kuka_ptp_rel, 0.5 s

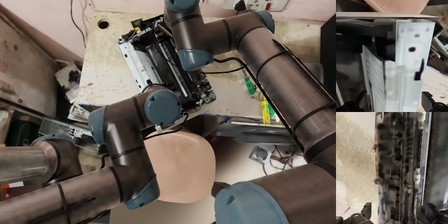R joints 110 -70 97 -130 -90 -10, 567 48 159, 23 8 -97, -50 86 -4, 87. L joints 26 -103 132 -117 -64 -94, 369 110 147, 37 22 -90, -50 87 1, 88. Camera 146 15 893, 21 4 -98, 9 -100 -2

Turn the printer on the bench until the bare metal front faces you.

R: PTP_REL {A1 -0.09, A2 -2.65, A3 -3.48, A4 6.55, A5 0.03, A6 -0.09}
R: GRIP(87.5)
L: PTP_REL {A1 0.95, A2 -3.05, A3 -5.05, A4 7.74, A5 -0.68, A6 0.95}
